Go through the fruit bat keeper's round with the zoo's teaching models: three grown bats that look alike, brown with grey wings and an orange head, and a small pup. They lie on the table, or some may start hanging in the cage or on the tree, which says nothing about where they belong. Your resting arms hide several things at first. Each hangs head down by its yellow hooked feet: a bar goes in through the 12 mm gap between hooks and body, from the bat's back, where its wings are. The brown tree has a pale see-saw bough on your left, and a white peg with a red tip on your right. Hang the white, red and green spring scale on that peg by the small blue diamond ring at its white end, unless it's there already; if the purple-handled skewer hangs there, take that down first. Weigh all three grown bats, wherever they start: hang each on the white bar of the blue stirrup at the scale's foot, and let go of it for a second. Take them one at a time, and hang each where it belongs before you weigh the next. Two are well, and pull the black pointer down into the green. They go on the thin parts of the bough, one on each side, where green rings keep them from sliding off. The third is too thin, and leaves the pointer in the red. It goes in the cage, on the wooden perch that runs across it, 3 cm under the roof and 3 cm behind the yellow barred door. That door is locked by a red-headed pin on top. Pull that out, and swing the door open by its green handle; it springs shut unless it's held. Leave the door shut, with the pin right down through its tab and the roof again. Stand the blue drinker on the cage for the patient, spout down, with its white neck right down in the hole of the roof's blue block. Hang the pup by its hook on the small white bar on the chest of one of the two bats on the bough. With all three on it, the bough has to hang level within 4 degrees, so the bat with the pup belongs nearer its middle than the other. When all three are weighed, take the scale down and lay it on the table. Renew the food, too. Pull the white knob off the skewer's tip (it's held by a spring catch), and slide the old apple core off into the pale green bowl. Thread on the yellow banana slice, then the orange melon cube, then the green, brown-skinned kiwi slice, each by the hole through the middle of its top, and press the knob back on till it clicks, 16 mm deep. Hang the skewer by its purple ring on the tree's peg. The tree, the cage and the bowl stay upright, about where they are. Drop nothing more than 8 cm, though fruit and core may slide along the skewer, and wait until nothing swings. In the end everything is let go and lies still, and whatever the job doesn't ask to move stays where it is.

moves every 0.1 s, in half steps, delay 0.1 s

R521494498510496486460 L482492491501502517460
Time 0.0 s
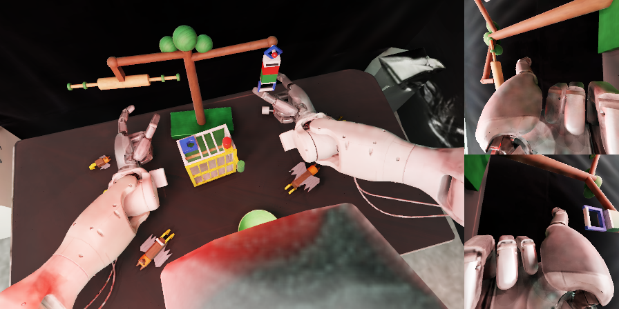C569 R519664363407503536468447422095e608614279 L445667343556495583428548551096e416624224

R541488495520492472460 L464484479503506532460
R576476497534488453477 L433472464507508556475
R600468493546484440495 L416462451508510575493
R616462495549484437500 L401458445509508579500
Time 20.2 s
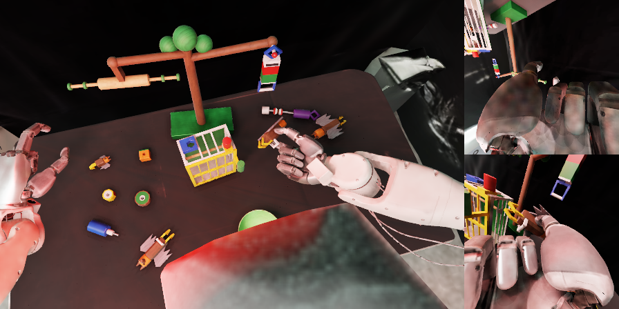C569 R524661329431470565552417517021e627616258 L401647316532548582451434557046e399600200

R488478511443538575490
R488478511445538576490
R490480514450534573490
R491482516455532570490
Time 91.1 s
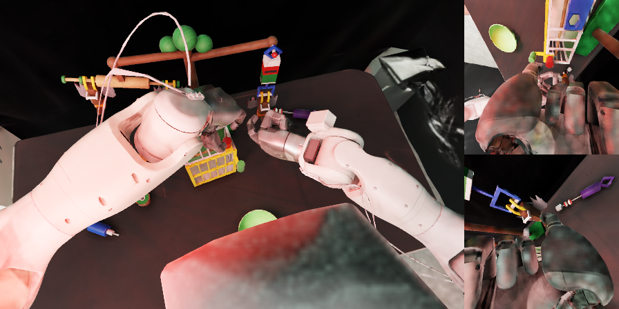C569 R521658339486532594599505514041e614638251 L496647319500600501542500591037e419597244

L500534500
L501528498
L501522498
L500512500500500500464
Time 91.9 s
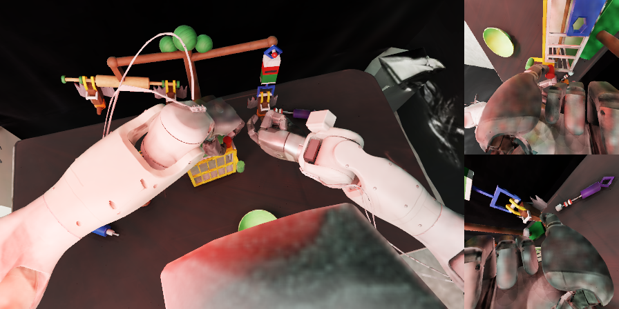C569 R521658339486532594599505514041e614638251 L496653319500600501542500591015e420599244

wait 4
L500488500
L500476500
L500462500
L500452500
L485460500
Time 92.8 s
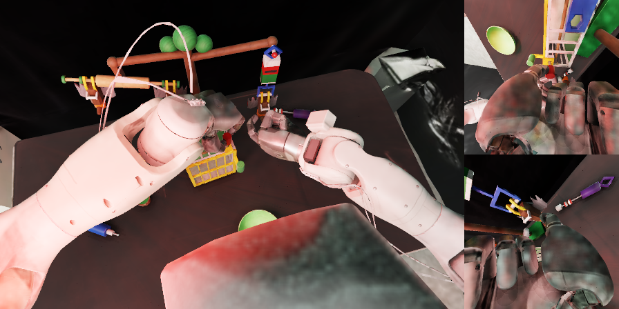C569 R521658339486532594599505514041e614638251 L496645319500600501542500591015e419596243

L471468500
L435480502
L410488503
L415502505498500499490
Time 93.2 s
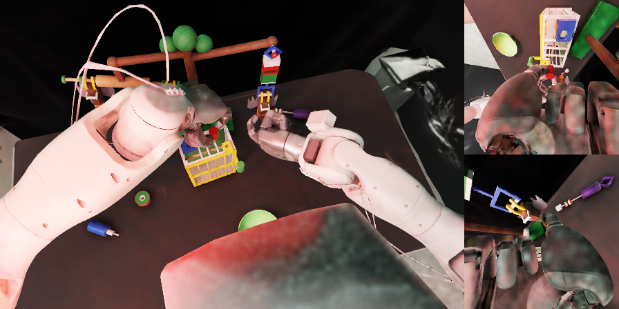C569 R521658339486532594599505514041e614638251 L484641319500600500542500591015e414593239

L432510504
L463518500
L487520501
L498514499
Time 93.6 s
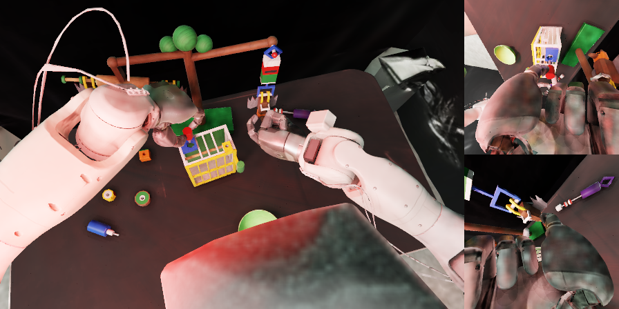C569 R521658339486532594599505514041e614638251 L475644319500600500542500591015e411591235

hold
hold
hold
L501506498511500497490
L499514498523500494490
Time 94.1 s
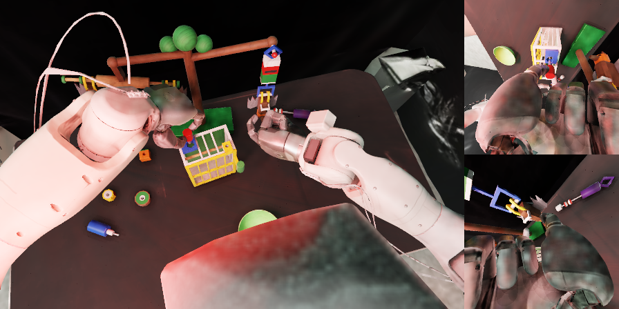C569 R521658339486532594599505514041e614638251 L475645319501600503543497590015e410593234

L497528497514498496490
L498536499
L500530500
L500520500
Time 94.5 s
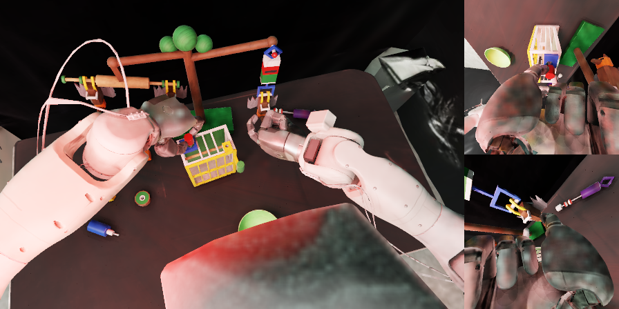C569 R521658339486532594599505514042e614638251 L474651319503600509542490590015e409595231

L500510500
hold
hold
hold
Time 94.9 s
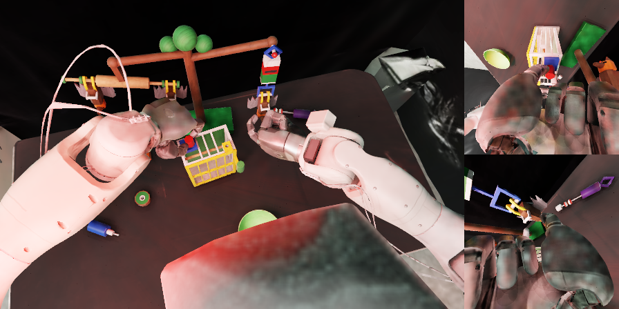C569 R521658339486532594599505514042e614638251 L474652319503600509542490590015e409596231

L500500500500500500524
L500500500500500500524
L500500500500500500517
hold
hold
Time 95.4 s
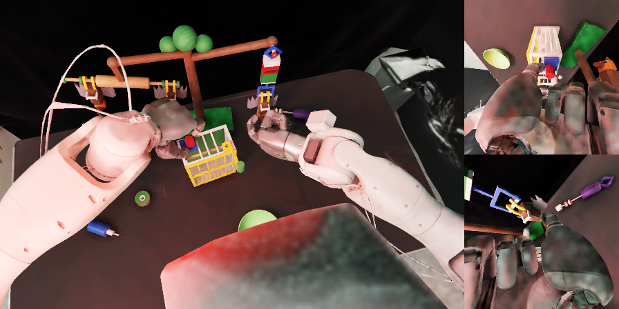C569 R521658339486532594599505514042e614638251 L474652319503600509542490590033e409596231

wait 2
L500478500
L500456500
L502450501500502500500
L502454499
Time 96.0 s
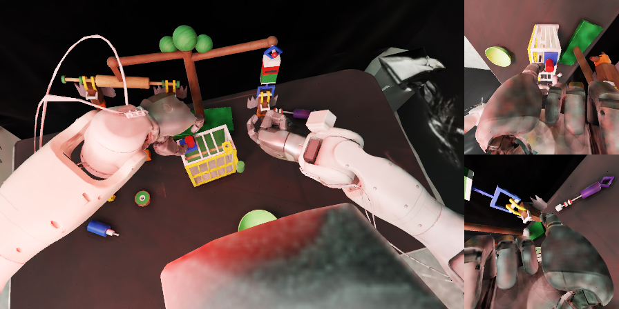C569 R521658339486532594599505514042e614638251 L475645319503600509542490590033e409593231

L530474488505526504500
L558492477510548507500
L586510466516572509500
L601524460522590510500
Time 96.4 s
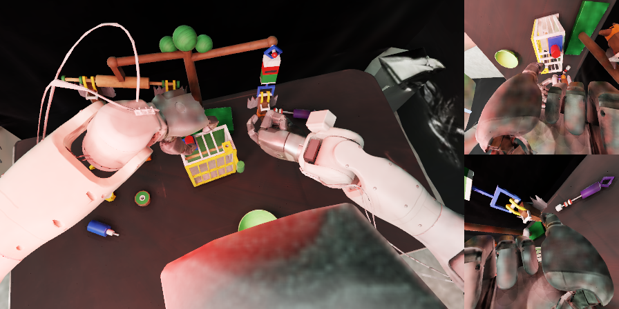C569 R521658339486532594599505514042e614638251 L486643315503599517571486569033e411590235

L590530461523582508500
L578530468520570504500e534476541
L552526479512544501500e530470533
L530522488508526500500
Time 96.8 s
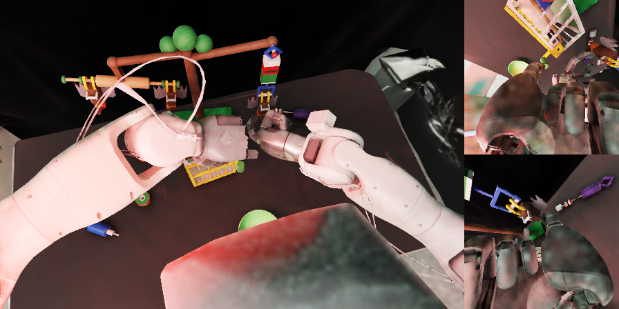C569 R521658339486532594599505514042e614638251 L503649308511596528596483524033e417588242

L514512496504512499500
L502504499e505490504
Le501488502
hold
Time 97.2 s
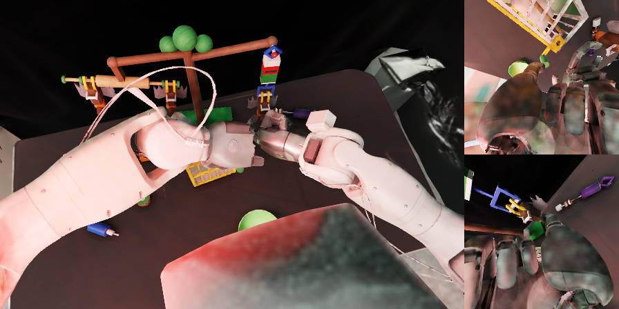C569 R521658339486532594599505514042e614638251 L504651307512595529597482518033e418586244

hold
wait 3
L501518498
L501534498
L499538498e513486512
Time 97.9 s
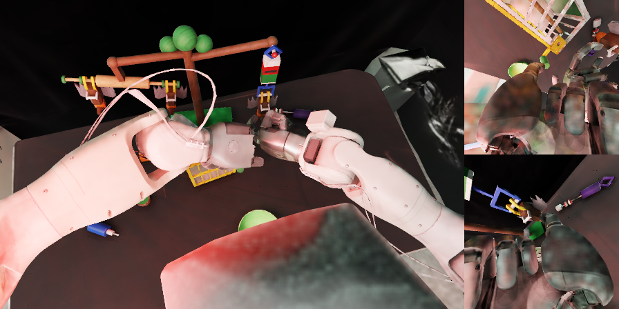C569 R521658339486532594599505514042e614638251 L504654307512595529597482518033e419586245

L500534500e517476515
L499526502
L501522498
L501512498500502500465e510488507
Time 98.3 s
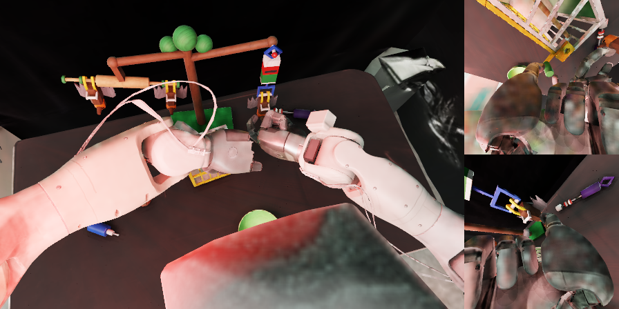C569 R521658339486532594599505514042e614638251 L504661307512595529597482518033e421584247

L500502500500502500465e509484507
L501498502500500500486
L501498502500498500486
L499498502500500500486
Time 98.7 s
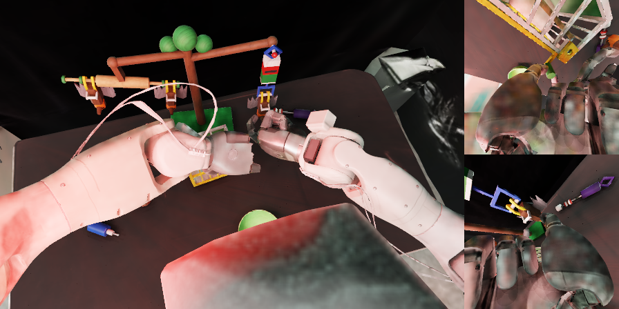C569 R521658339486532594599505514042e614638251 L504661307512595528597482518017e422583247

hold
hold
hold
hold
L501500488
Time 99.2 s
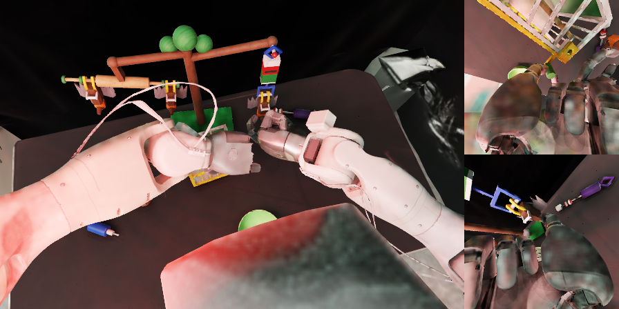C569 R521658339486532594599505514042e614638251 L504661306512595528597482518017e422582247

L500500477500504500490
L497500466500506500490e495472495
L496500455500508500490e494462490
L487498442500512500490
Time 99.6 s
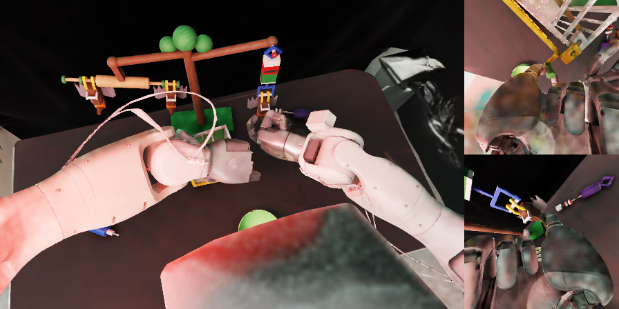C569 R521658339486532594599505514042e614638251 L503661298513595527598483513017e419579244

L481498436500512500490
L472500438500512500490
L464500438501514498490e478464467
L456500444500512500490e483458466
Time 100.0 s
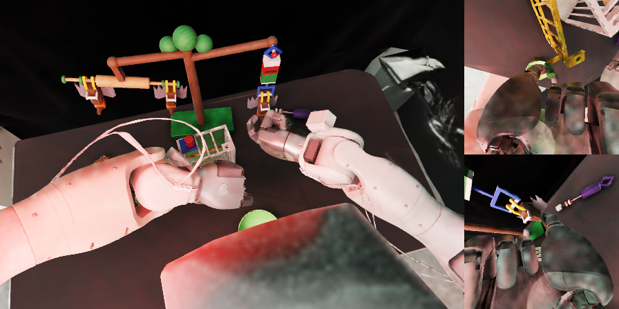C569 R521658339486532594599505514042e614638251 L498661286516595526598482504017e414575238

L450498448500512500490
L444500457500514500490
L438500462500512500490
L433502471500512500490e489468466
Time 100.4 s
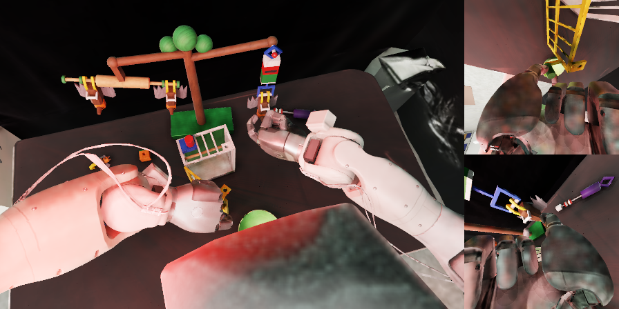C569 R521658339486532594599505514042e614638251 L484661275519595524598482494016e409569229

L431502478500512500490e498462477
L430500489502512501490
L431500493500512500490
L449500498500508500490
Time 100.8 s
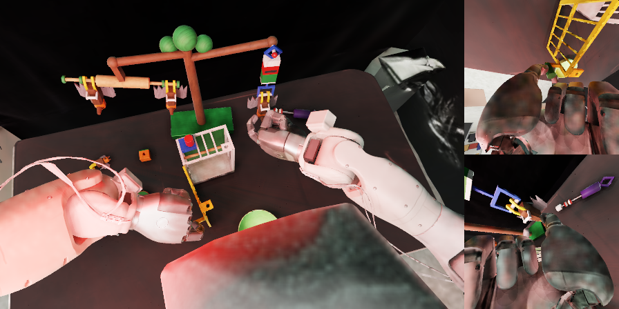C569 R521658339486532594599505514042e614638251 L471661273521595523597482486016e408566225

L466500501500506500490e509480505
L481502501e511480512
L494502500
hold
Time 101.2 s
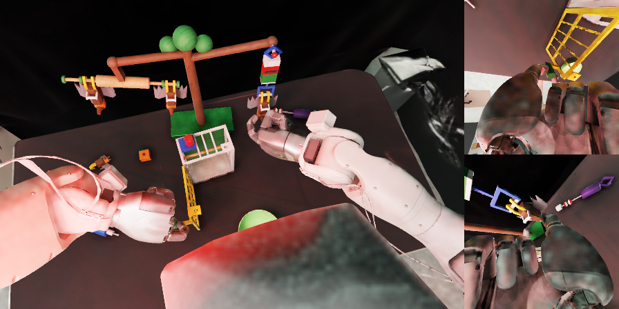C569 R521658339486532594599505514042e614638251 L467661273522595523597482483016e408564224

hold
R498504506516502501500
R498510514534504499500
R496514513540504499500
R494514515542504499500
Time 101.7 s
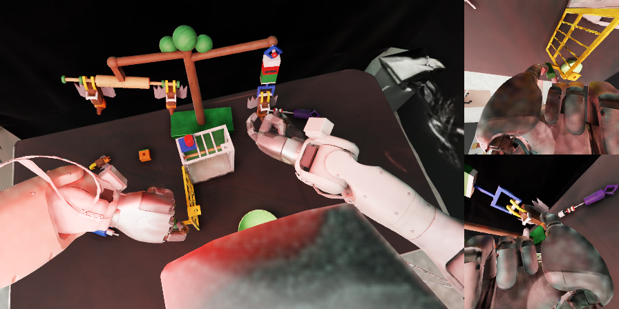C569 R521659342488511599599501512042e613640250 L467661273522595523597482483016e408564224

R494510521523502500500
R494502527506500502500
R496496528
R497498526
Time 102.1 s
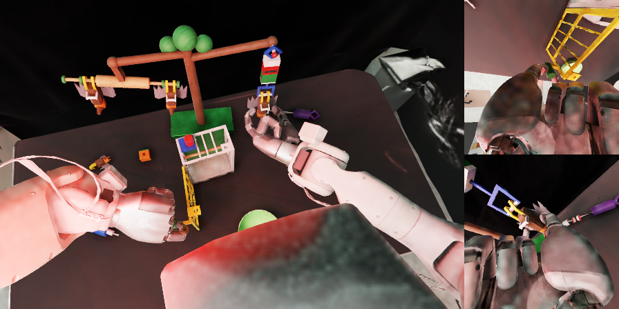C569 R520661348489501599599500511042e610641251 L467661273522595523597482483016e408564224

R496498513
R497498503
R498500499500500500460
R500500500500500500460
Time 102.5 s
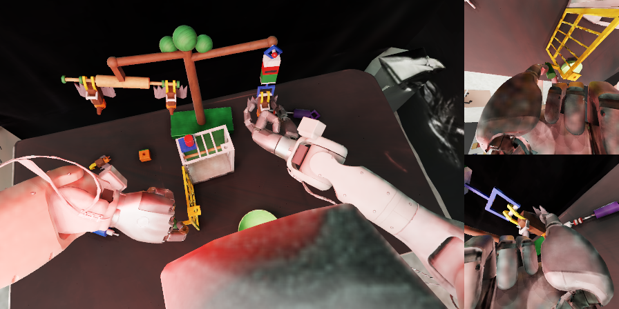C569 R520661349489500599599501511020e609642252 L467661273522595523597482483016e408564224

R500500500500500500483
R500500500500500500483
R500500500500500500483
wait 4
R499482502501500504490
R498464501501500511490
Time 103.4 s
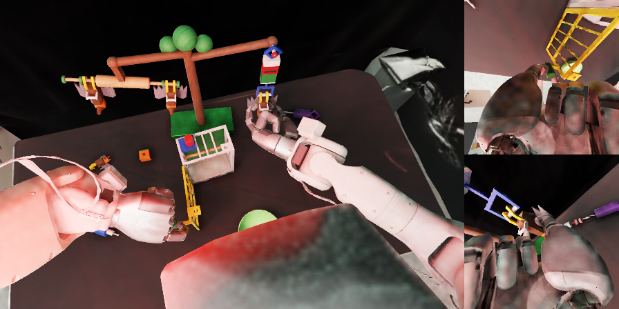C569 R519659349489500599599502511020e609641252 L467661273522595523597482483016e408564224

R499462502502500509490
R500470500501500504490
R502482492
R502492484
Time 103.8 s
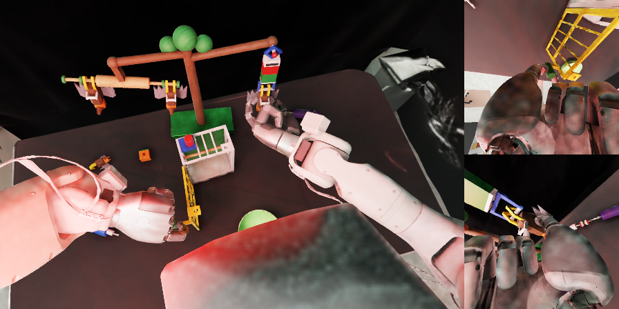C569 R519653348489499599599506511020e610641251 L467661273522595523597482483016e408564224

R503500476
R504502472
R504506457499498498490
R503510445
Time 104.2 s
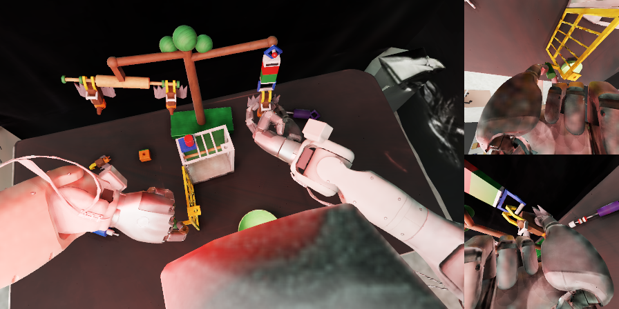C569 R520653340488500599599506512020e614640247 L467661273522595523597482483016e408564224

R496532418502496492490
R488550397501492488490
R470558392498486493490
R457560394497482497490
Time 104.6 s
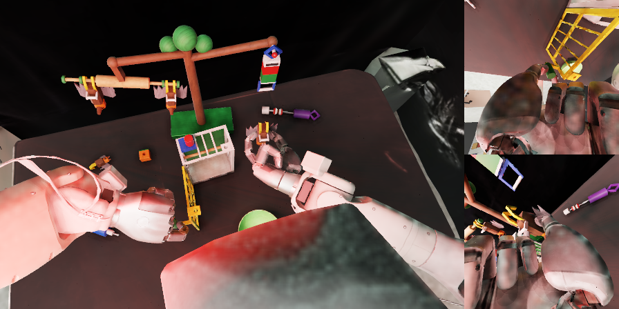C569 R515663318480500598598500520020e616641240 L467661273522595523597482483016e408564224

R431556408498480501490
R410550422496480505490
R405542446498484508490
R408536466500488508490
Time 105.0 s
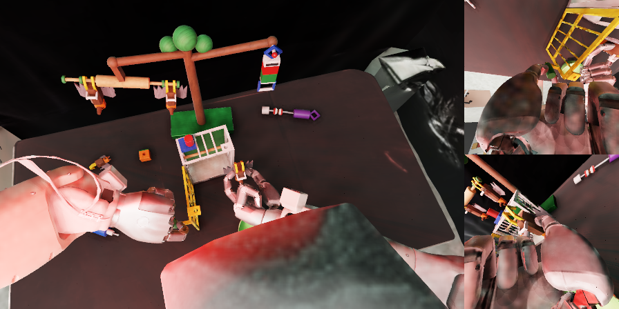C569 R500673305469501595595503531020e610646238 L467661273522595523597482483016e408564224

R430522491501492504490
R452512509501494502490
R473504521
R486498529
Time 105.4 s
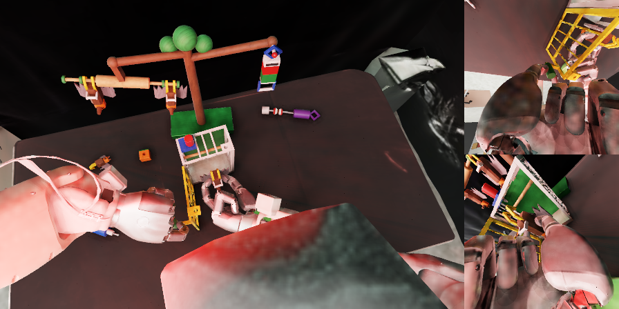C569 R488677305464500593593505536020e601650240 L467661273522595523597482483016e408564224

R493496519
R497498503
hold
hold
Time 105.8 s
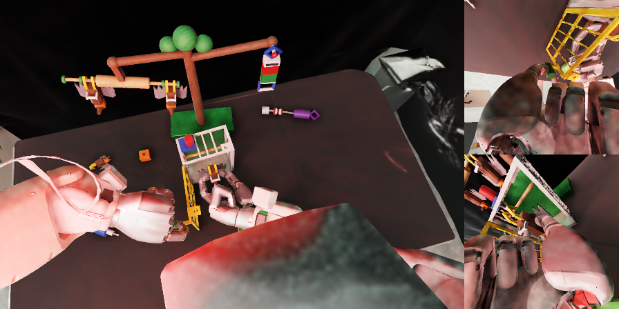C569 R488677308464500593593505536020e599651242 L467661273522595523597482483016e408564224

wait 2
R496500515
R489498530
R488496534500498500490
R489498532
R490498526
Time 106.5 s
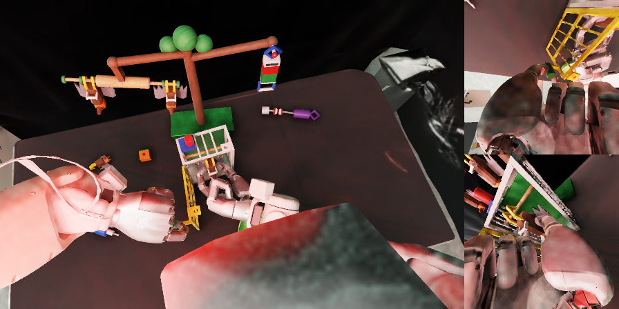C569 R486677314463500593593505537020e596651244 L467661273522595523597482483016e408564224

R492496521
R495498519
R495498519
R494502513
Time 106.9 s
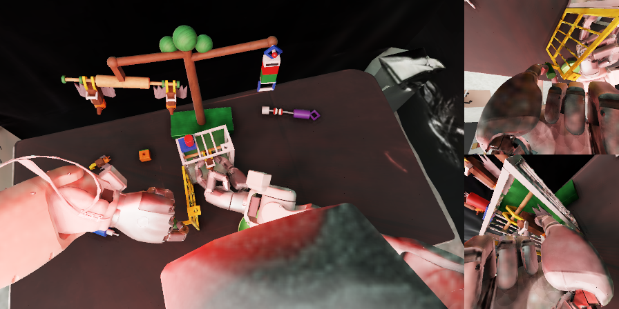C569 R484677318463500593593505537020e594651247 L467661273522595523597482483016e408564224

R495506509
R499510504
R500512500
R500506500
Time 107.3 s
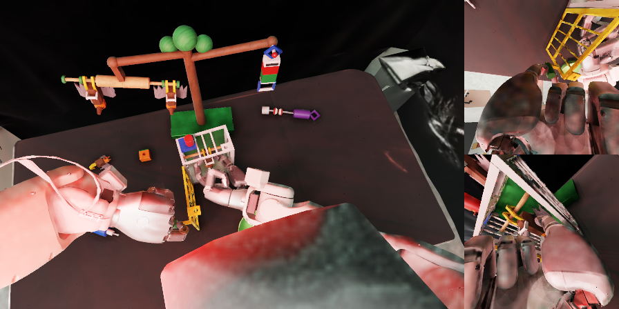C569 R484679319463500593593505537020e593651247 L467661273522595523597482483016e408564224

hold
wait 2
R500500500500500500514
R500500500500500500513
R500500500500500500512
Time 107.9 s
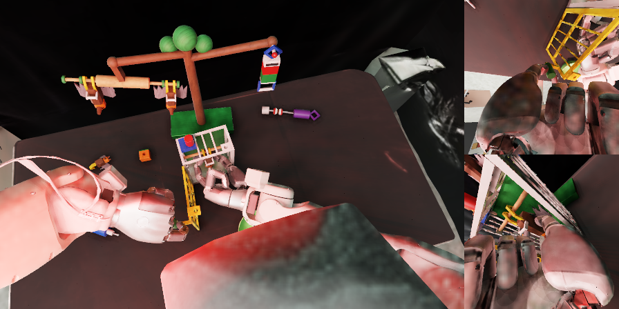C569 R484679319463500593593505537027e593651247 L467661273522595523597482483016e408564224

hold
hold
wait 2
R507500481
R513498460
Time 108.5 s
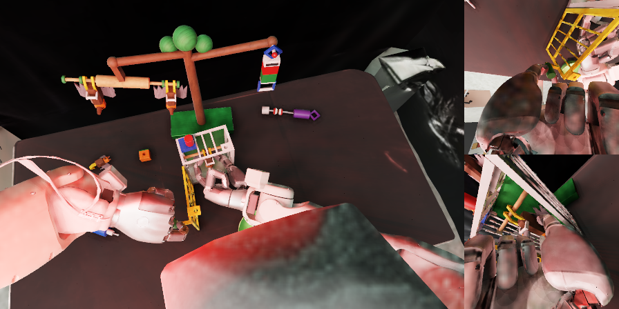C569 R484678318463500593593505537027e594651246 L467661273522595523597482483016e408564224

R518496451
R519490447
R517490455
R514492465
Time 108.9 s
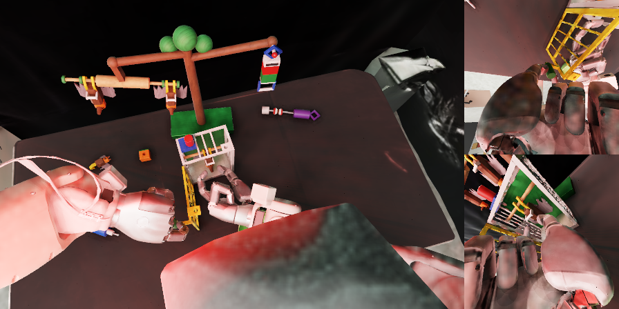C569 R487676307463500593593505537027e599651242 L467661273522595523597482483016e408564224

R507496483
R503502497
hold
hold
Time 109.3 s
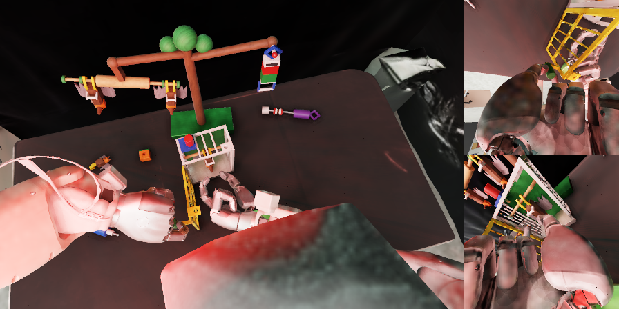C569 R488676305463500593593505537027e603649240 L467661273522595523597482483016e408564224

hold
R513480499501500504500
R525462501500502506500
R543436508504504507523
R556416516508506508523 Le508488508
R562410532510510507511 Le510486509
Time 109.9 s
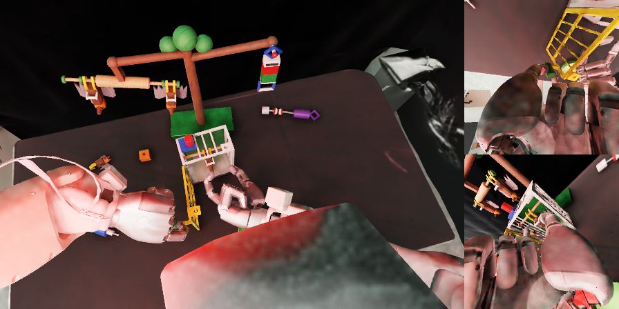C569 R497662307466495594593510535048e609646240 L467661273522595523597482483016e408564224

R562408547513514504500
R560410559515518498500
R558414566516522496500
R554418574516522496500
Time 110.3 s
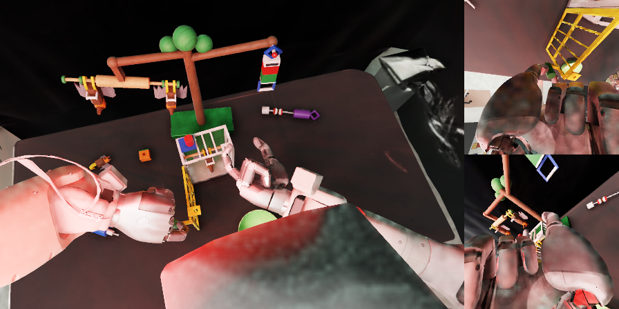C569 R511640321480483597598506521050e616640243 L467661273522595523597482483016e409563225

R553420575514522494500
R544432566512520495500 L525498499500496500490
R533446559509516496500 L550498500500492500490
R522464546505510497500 L567500506500488500490
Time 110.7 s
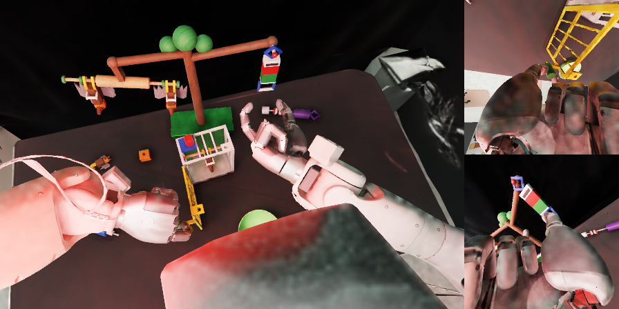C569 R519628333492476597600502509050e617638247 L472661273521595523597482486016e411562227

R512478532 L575500513500486500490
R504492516 L574500523500486500490
R501498504 L572500533500486500490
L565502541498486499490
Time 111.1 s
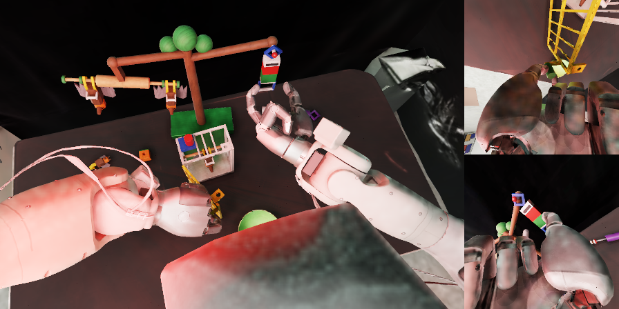C569 R521625338493475597600501507050e616637250 L489661280518595526598482498016e417563236

L561502548498488499490
L552502558499488502490e550500550
L546500565499486502490e550500545
L533502566500486500490
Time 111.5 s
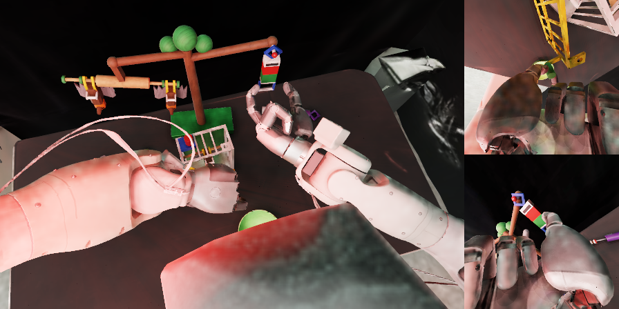C569 R521626338493475597600501507050e616637250 L499661291515595527598483507016e425564245

L525502565500488500490
L516502552500490500490
L508500538500494500490
L504500528500496500490
